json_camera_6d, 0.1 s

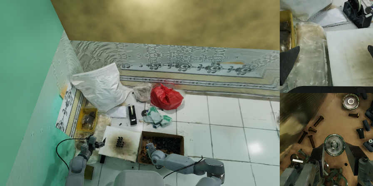R 76 483 1469, -15 17 97, 89 -40 21, 32. L -307 329 1356, 26 -39 89, 95 25 -17, 101. Camera 1568, 0 -49 -87
{"right": {"position": [0.076, 0.483, 1.469], "rotation": [-0.429, -0.899, 0.086, 0.890, -0.405, 0.209], "gripper": 0.032}, "left": {"position": [-0.307, 0.329, 1.356], "rotation": [0.160, -0.887, -0.433, 0.953, 0.253, -0.166], "gripper": 0.101}}

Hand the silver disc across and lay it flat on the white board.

{"right": {"position": [0.072, 0.482, 1.459], "rotation": [-0.432, -0.898, 0.079, 0.887, -0.407, 0.218], "gripper": 0.000}, "left": {"position": [-0.307, 0.329, 1.356], "rotation": [0.160, -0.887, -0.433, 0.953, 0.253, -0.166], "gripper": 0.101}}
